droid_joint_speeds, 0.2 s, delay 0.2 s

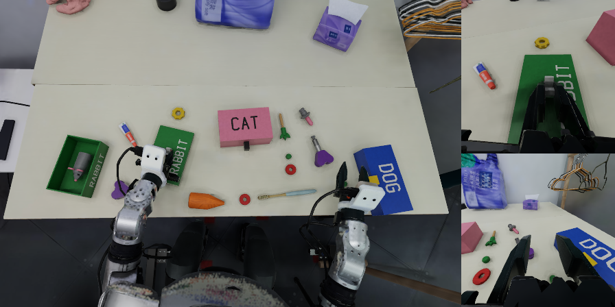R joints 5 -20 -18 -21 20 24 8, 338 -256 98, 98 -4 -17, -4 -100 0, 40. L joints 1 21 9 -28 -18 55 -5, 303 217 25, 83 -4 -55, -5 -100 0, 12. Camera 146 34 691, 27 2 -96, 19 -98 3

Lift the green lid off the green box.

[-0.21, 0.09, 0.19, 0.11, 0.12, 0.00, -0.85, 0.52, 0.00, 0.00, 0.00, 0.00, 0.00, 0.00, 0.00, 1.00]
